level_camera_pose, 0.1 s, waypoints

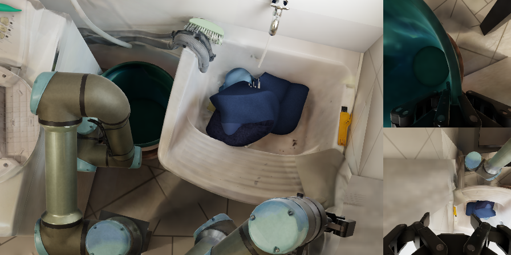R 241 1020 36, 40 91 9, -88 36 29, 88. L -317 1980 377, 10 99 7, -63 12 -77, 5. Camera 1895, 0 98 20, 100 0 0
R560755259540591509412536529088 L421995344510599507437512423005

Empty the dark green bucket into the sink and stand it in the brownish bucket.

R560755259540591508412536529088 L421996344511599507437512424000
